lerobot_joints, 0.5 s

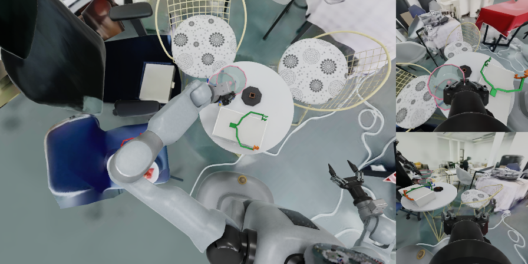R joints -106 73 68 133 15 -29 -43, 329 -304 146, 79 29 -54, 37 -93 5, 87. L joints 124 30 -71 -93 -70 12 29, 544 218 158, 34 -53 -78, -89 -45 -9, 5. Camera 221 327 1141, 12 2 -99, 20 -98 0
{"right_j1.pos": -105.8, "right_j2.pos": 73.1, "right_j3.pos": 67.9, "right_j4.pos": 133.0, "right_j5.pos": 14.8, "right_j6.pos": -29.1, "right_j7.pos": -42.9, "right_grip.pos": 86, "left_j1.pos": 124.5, "left_j2.pos": 30.1, "left_j3.pos": -71.4, "left_j4.pos": -93.5, "left_j5.pos": -69.6, "left_j6.pos": 12.4, "left_j7.pos": 29.5, "left_grip.pos": 5}

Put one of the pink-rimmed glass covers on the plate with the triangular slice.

{"right_j1.pos": -96.4, "right_j2.pos": 64.4, "right_j3.pos": 60.1, "right_j4.pos": 130.0, "right_j5.pos": 13.3, "right_j6.pos": -25.3, "right_j7.pos": -41.6, "right_grip.pos": 63, "left_j1.pos": 123.7, "left_j2.pos": 35.4, "left_j3.pos": -72.7, "left_j4.pos": -96.9, "left_j5.pos": -62.5, "left_j6.pos": 10.0, "left_j7.pos": 26.9, "left_grip.pos": 0}
